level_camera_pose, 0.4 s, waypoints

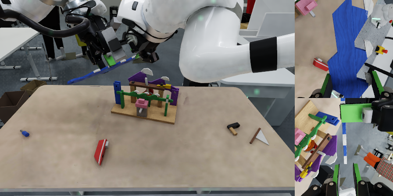R -30 209 529, -31 67 68, -50 -72 48, 25. L -129 259 508, 49 73 -47, 53 -68 -50, 65. Camera 557, 1 61 80, 100 -2 0
R493552382469567568450428548025 L468565377549573453553432450065

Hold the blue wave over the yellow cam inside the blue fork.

R493552382469566568450428548025 L468564377550573453553431450024
